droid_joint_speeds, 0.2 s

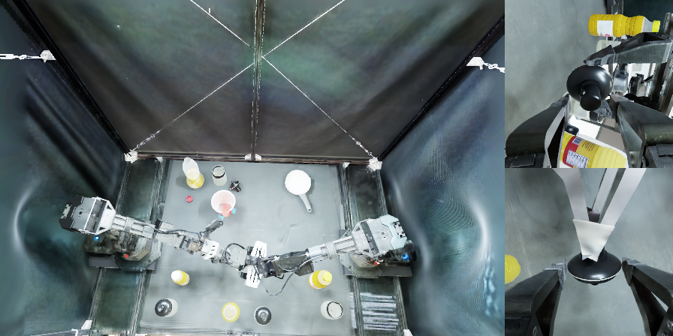R joints 14 11 12 -25 39 44, -74 27 138, 13 54 -83, 97 -23 0, 55. L joints -5 -8 54 22 -19 -107, -70 58 146, -20 -86 -47, -10 -46 88, 41. Camera -221 8 1250, 44 -1 -90, 3 -100 2

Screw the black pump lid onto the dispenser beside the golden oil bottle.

[0.00, 0.00, 0.00, 0.00, 0.00, 0.00, 0.50, 0.00, 0.01, 0.00, -0.01, -0.01, 0.02, 0.47]
